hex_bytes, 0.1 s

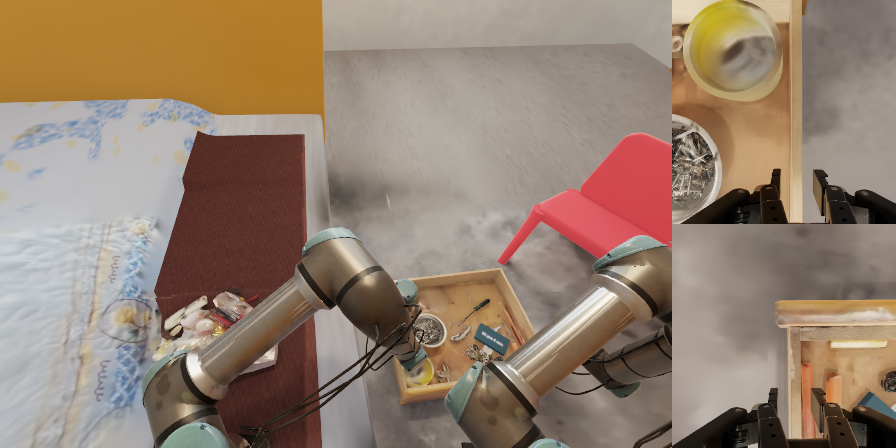R 768 1226 448, 0 100 0, -99 0 -13, 34. L 218 1222 512, 0 100 0, -99 0 -13, 34. Camera 1327, 1 76 65, 100 -1 0

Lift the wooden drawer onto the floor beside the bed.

7FF80175D8008008006537FE7FF75D800800800653
